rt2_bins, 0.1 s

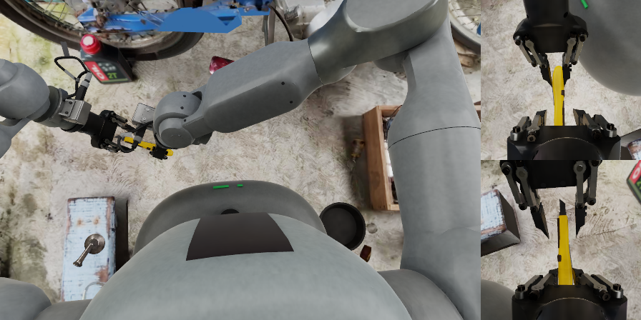R 302 199 236, 5 38 -93, 96 -28 -7, 21. L 314 253 259, -8 -39 -92, -96 27 -4, 41. Camera 120 10 1000, 18 -5 -98, -3 -100 4

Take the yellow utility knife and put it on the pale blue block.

0 127 129 129 128 128 128 255 128 128 126 128 128 128 145
